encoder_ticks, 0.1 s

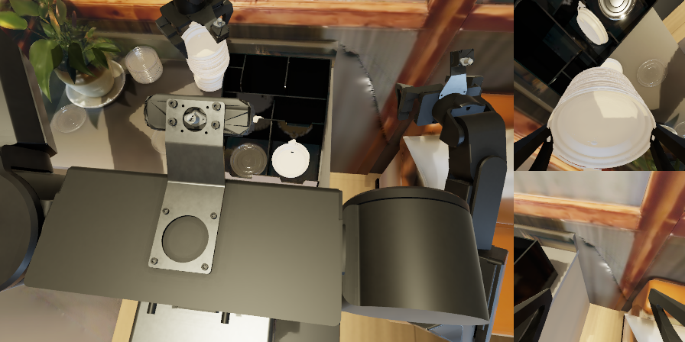R joints 3 29 -20 -120 -43 13 59, 509 -332 216, 87 23 -43, 25 -97 0, 99. L joints 109 -25 -114 85 51 -73 -31, 552 120 264, 0 -2 -100, -70 71 -2, 89. Torso joints 47. Base. Camera 56 -84 773, 39 11 -92, 12 -99 -7
2086,2382,1819,688,1560,2201,2714,99,3286,1768,753,3011,2634,1215,1697,89,47,0,0,2048

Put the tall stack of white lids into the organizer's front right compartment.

2086,2382,1819,688,1560,2201,2714,99,3295,1781,735,3034,2664,1247,1677,84,47,0,0,2048
